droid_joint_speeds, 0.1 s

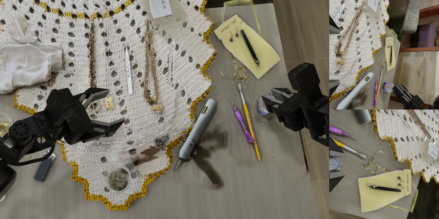R joints -68 -81 91 -121 -85 27 -16, 433 -265 77, 57 31 -76, 48 -88 0, 23. L joints -22 63 -34 -122 47 29 -27, 426 116 147, 35 -79 -50, -91 -40 0, 69. Camera 207 23 909, 26 -3 -97, -10 -99 0

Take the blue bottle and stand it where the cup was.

[0.01, 0.03, 0.00, 0.01, 0.00, -0.01, -0.02, 0.57, 0.00, 0.00, 0.00, 0.00, 0.00, 0.00, 0.00, 0.35]
